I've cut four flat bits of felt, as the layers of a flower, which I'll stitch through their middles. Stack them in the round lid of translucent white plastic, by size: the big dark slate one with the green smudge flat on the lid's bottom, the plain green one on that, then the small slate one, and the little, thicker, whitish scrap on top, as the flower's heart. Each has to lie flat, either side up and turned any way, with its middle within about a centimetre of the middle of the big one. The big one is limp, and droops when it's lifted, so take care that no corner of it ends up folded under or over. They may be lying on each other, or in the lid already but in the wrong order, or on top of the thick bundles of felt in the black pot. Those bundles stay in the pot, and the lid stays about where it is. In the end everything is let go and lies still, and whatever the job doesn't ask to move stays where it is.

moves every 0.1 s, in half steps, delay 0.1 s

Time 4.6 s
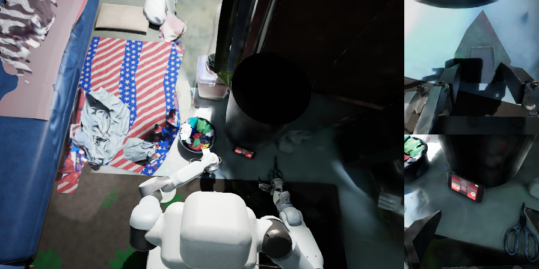C572 R595838306482560578597500523102e616741172 L516890316499600500597501526051e442788270

hold
L500498500
L500496500
L500498500500500500470
L500498500500500500470
L500498500500500500479
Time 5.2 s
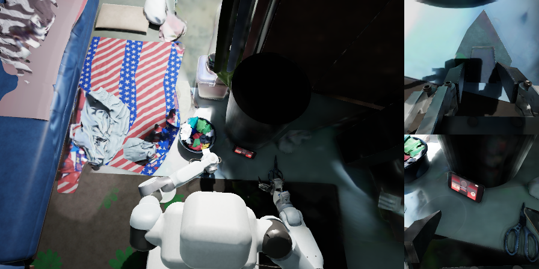C572 R595838306482560578597500523102e616741172 L516889315499600500597500526038e441788270

L500498500500500500487
L500500500500500500487
L498500501500500500487
L498490501
L500478500
L503464501e483488518
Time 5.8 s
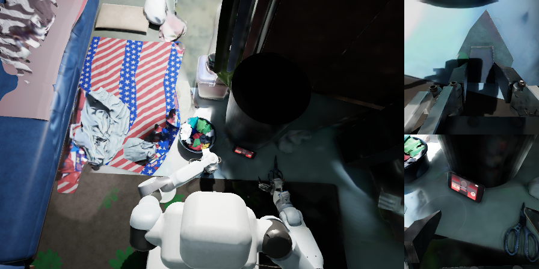C572 R595838306482560578597500523102e616741172 L515888315499600500597501525034e440788271

L504454503e478484523
L499468507
L505488504
hold
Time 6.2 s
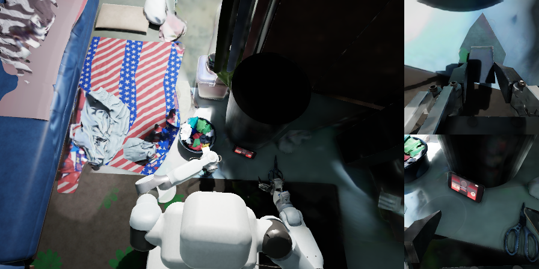C572 R595838306482560578597500523102e616741172 L516882316500600501597500526034e437786273

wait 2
L482496501500502500490
L465490503500504500490
L454492504500512500490
L456496503500516500490e456478515
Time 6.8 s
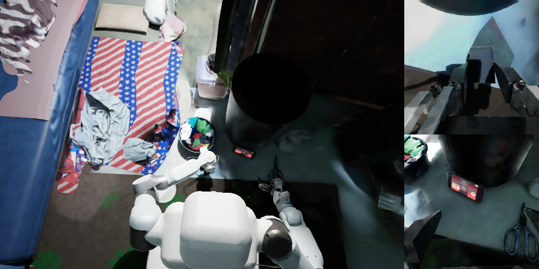C572 R595838306482560578597500523102e616741172 L511881316499600500597501523034e433785274

L439512505500528500490e444470519
L422522510500542500490
L422528508501528502490
L438526506501510502490
